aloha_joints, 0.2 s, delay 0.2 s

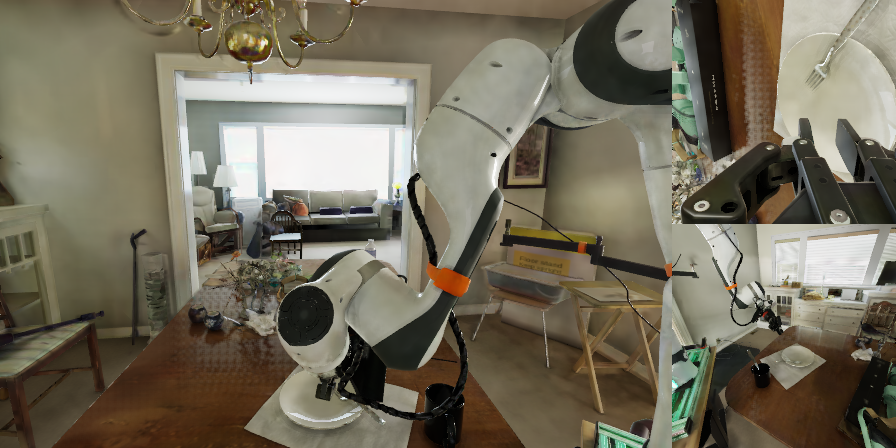R joints 2 15 21 -133 -72 124 55, 523 62 184, 35 -64 -68, -24 65 -73, 25. Camera 159 543 592, 60 -78 -18, -79 -61 1
[0.040, 0.267, 0.365, -2.324, -1.264, 2.169, 0.963, 0.28]

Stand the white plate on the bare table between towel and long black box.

[0.265, 0.748, 0.313, -1.984, -1.411, 1.873, 1.128, 0.30]
